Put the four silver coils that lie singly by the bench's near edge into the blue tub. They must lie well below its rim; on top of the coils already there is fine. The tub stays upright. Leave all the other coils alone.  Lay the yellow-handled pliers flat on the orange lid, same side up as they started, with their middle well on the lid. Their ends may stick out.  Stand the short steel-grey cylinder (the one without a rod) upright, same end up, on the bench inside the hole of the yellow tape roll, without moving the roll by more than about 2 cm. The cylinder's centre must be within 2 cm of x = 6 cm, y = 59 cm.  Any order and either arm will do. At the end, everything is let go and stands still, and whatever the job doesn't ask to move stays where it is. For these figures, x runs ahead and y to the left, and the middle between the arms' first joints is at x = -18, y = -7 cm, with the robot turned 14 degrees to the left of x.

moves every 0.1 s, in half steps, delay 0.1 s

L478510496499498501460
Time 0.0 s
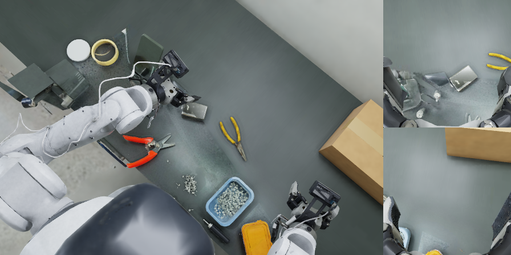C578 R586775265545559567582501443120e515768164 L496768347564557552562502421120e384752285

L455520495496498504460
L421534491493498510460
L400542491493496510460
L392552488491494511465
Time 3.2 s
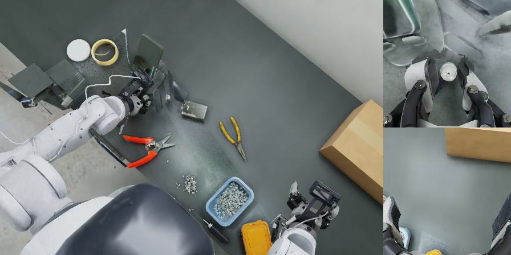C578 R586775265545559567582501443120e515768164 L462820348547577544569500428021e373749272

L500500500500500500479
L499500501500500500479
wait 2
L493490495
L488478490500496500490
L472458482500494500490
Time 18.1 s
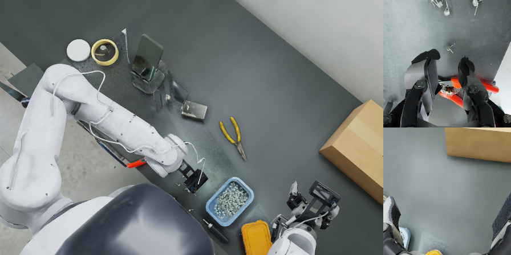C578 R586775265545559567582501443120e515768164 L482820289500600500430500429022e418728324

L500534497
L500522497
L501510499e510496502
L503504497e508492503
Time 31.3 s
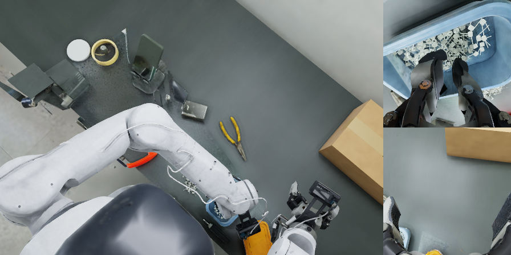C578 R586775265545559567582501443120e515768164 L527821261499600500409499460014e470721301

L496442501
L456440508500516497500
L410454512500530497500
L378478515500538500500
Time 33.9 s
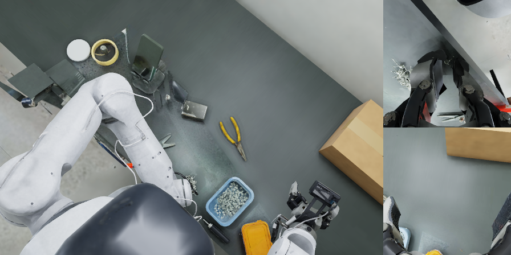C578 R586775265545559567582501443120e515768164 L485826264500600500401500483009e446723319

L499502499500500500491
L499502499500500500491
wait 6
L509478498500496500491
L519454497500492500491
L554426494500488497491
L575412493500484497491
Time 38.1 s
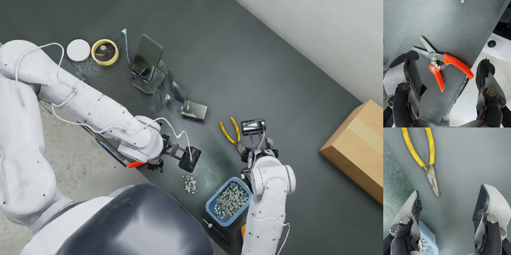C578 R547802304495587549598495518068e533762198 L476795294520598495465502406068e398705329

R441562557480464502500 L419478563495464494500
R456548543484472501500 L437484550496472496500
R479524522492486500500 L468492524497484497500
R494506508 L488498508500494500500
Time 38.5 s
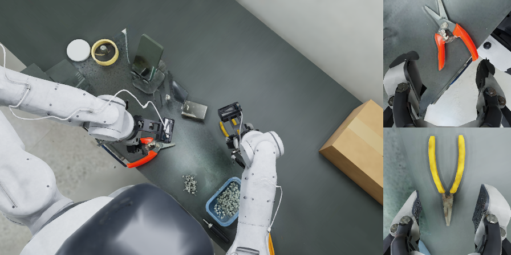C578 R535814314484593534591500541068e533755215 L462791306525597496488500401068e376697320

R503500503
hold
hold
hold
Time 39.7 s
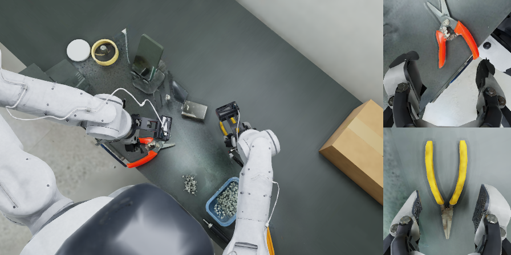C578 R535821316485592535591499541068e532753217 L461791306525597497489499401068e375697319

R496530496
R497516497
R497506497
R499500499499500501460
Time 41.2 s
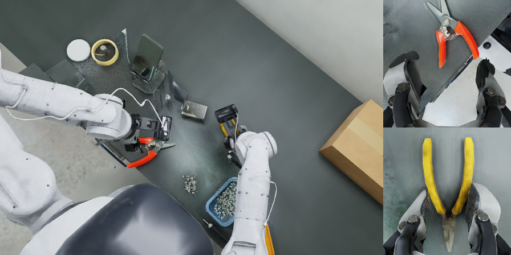C578 R534824315485593534592500540047e532754217 L461791306525597497489499401068e375697319

R507406478
R514418444503506500490
R519442409503510500490
R522476382500512500490e535528384
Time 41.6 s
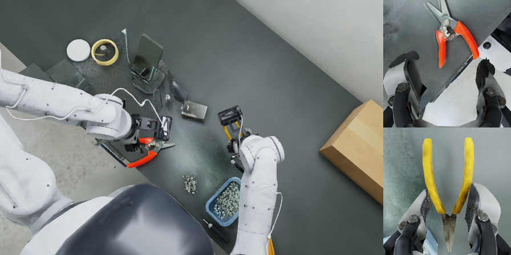C578 R536808306486593534592500538047e534757208 L461791306525597497489499401068e375697319

R522488379500512500490e544516376
R525498374499508499490
R522500374500510500490
R524500372500512500490e533478364
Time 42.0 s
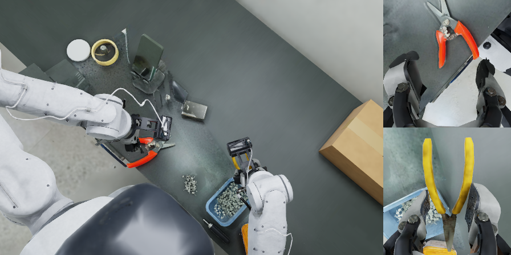C578 R541805282488593535595500531047e541760183 L461791306525597497489499401068e375697319

R522502374500512500490e541458362
R527506372499510496490
R524510372499510499490
R519514376499510501490
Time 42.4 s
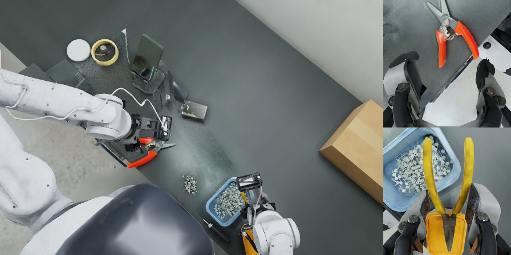C578 R546805256492592537597500523047e546753156 L461791306525597497489499401068e375697319

R522516379497512500490e516404385
R517516403497508500490e516410414
R513514426496504498490
R504506463
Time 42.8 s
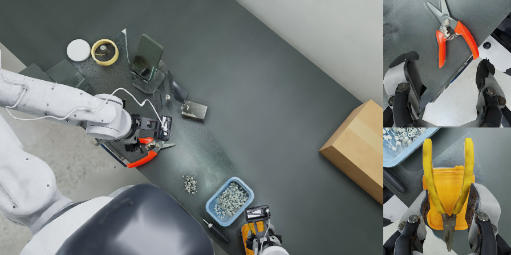C578 R550808236494593537599500516047e548738136 L461791306525597497489499401068e375697319

R502502487
hold
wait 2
R504512502
R506528503
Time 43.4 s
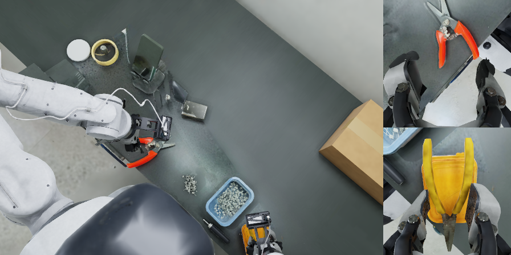C578 R550809233494593537599500515047e548734133 L461791306525597497489499401068e375697319

R503538503
R501536504
R500528503
R500520503
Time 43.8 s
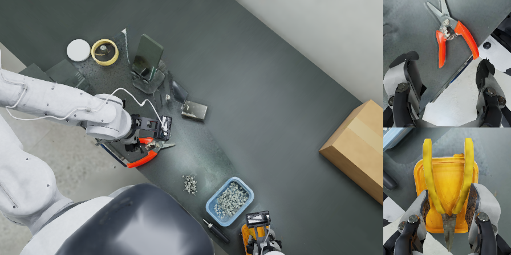C578 R551815233494593537599500515047e546737134 L461791306525597497489499401068e375697319

R500510503
R500504503
hold
hold
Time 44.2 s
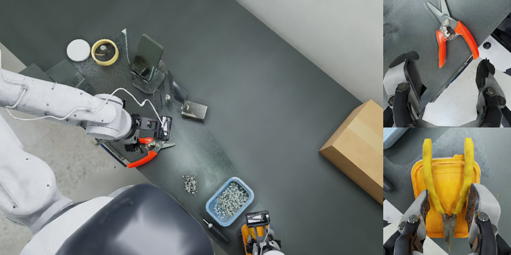C578 R551817233494593536599500515047e546738135 L461791306525597497489499401068e375697319

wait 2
R500500500500500500524
R500500500500500500524
R500500500500500500520
hold
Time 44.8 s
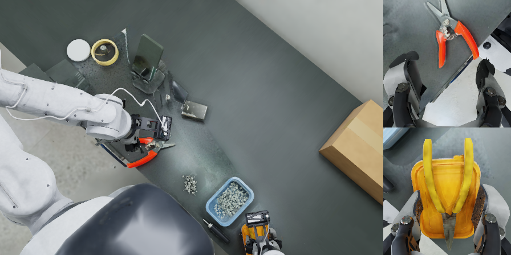C578 R551817233494593537599500515067e546739135 L461791306525597497489499401068e375697319

hold
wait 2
R500480500
R501460499
R513430496
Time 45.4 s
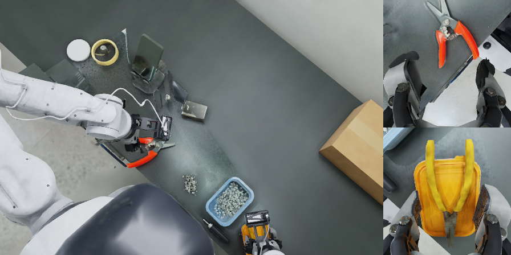C578 R550814234494593537599501515069e547737135 L461791306525597497489499401068e375697319

R521414494
R538410495
R549414491
R547434489
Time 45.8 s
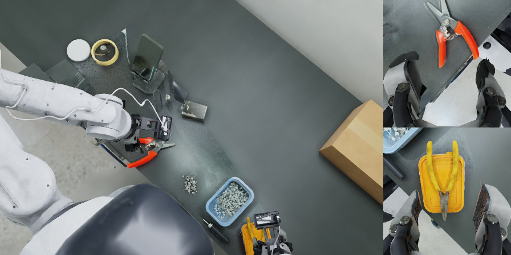C578 R555798233493593537599501515069e552728132 L461791306525597497489499401068e375697319

R537452490
R517478492
R507494496
hold
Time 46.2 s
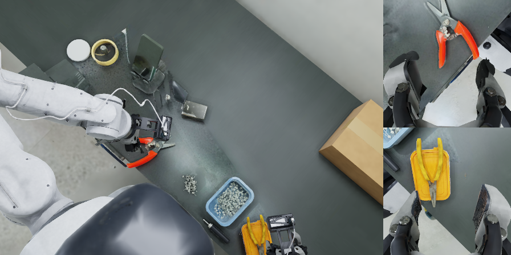C578 R561789232494593537599500515069e555721131 L461791306525597497489499401068e375697319

hold
hold
hold
hold
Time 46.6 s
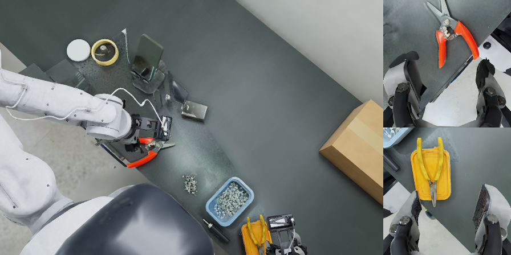C578 R561790231494593537599500515069e555721131 L461791306525597497489499401068e375697319

hold
hold
hold
hold
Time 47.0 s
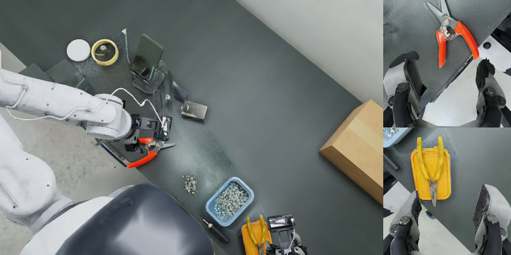C578 R561790231494593537599500515069e555721131 L461791306525597497489499401068e375697319

hold
hold
hold
hold
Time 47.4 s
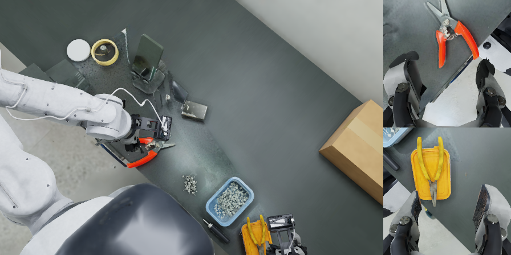C578 R561790231494593537599500515069e555721131 L461791306525597497489499401068e375697319

done
